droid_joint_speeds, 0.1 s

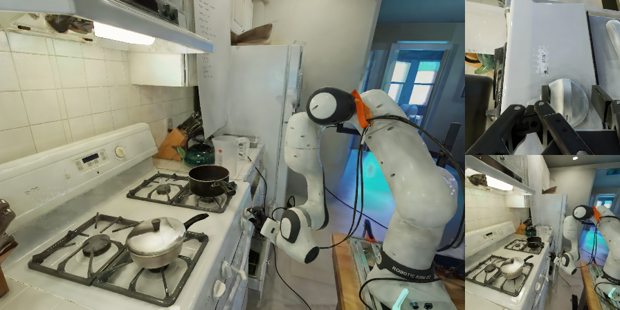R joints -26 41 11 -147 -157 88 79, 490 -227 -72, 75 -64 -14, -20 -2 -98, 43. Camera 322 636 520, 28 -90 -33, -95 -31 4

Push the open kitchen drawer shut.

[-0.01, 0.00, 0.01, 0.00, -0.01, -0.01, -0.01, 0.48]
